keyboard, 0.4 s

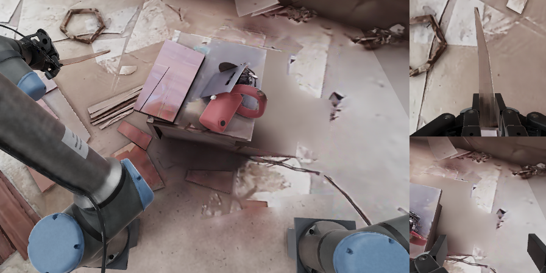R 372 320 277, 1 86 50, 100 1 -3, 87. L -548 773 511, 2 90 43, 43 39 -82, 19. Camera 959, -3 96 29, 100 4 0

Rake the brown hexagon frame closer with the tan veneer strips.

L> d27 f81 s36 k4 e10 l29 x19
